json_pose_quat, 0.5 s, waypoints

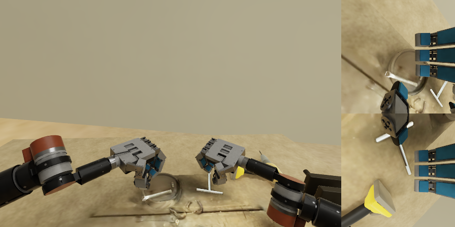R 677 -180 58, 24 -17 -96, -95 -23 -20, 28, tips -99 -65 136, -96 -106 133, -70 -122 129, -44 -137 125. L 591 79 108, 11 6 -99, 96 -25 9, 30, tips -100 67 135, -96 110 132, -68 123 129, -40 134 121. Base. Camera 113 0 547, 94 0 -35, 0 -100 0
{"right": {"position": [0.677, -0.180, 0.058], "rotation": [0.011, -0.770, 0.620, -0.148], "gripper": 0.028, "thumb": [-0.099, -0.065, 0.136], "index": [-0.096, -0.106, 0.133], "middle": [-0.070, -0.122, 0.129], "ring": [-0.044, -0.137, 0.125]}, "left": {"position": [0.591, 0.079, 0.108], "rotation": [0.010, 0.788, 0.612, 0.063], "gripper": 0.030, "thumb": [-0.100, 0.067, 0.135], "index": [-0.096, 0.110, 0.132], "middle": [-0.068, 0.123, 0.129], "ring": [-0.040, 0.134, 0.121]}, "base": [0.000, 0.000, 0.000]}

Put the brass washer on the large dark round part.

{"right": {"position": [0.677, -0.179, 0.058], "rotation": [0.010, -0.771, 0.619, -0.149], "gripper": 0.031, "thumb": [-0.098, -0.066, 0.136], "index": [-0.095, -0.106, 0.132], "ring": [-0.043, -0.136, 0.124]}, "left": {"position": [0.511, -0.035, 0.036], "rotation": [0.035, 0.867, 0.477, 0.141], "gripper": 0.032, "thumb": [-0.100, 0.067, 0.134], "index": [-0.095, 0.109, 0.132], "ring": [-0.039, 0.134, 0.121]}, "base": [0.000, 0.000, 0.002]}
